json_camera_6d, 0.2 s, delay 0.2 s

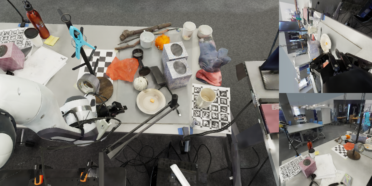R -81 82 957, 74 -7 66, -50 60 63, 23. Camera 997, 0 -45 -89
{"arm": {"position": [-0.081, 0.082, 0.957], "rotation": [0.439, 0.800, -0.409, -0.503, 0.596, 0.626], "gripper": 0.023}}

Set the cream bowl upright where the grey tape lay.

{"arm": {"position": [-0.057, 0.077, 0.981], "rotation": [0.471, 0.790, -0.393, -0.497, 0.606, 0.621], "gripper": 0.024}}
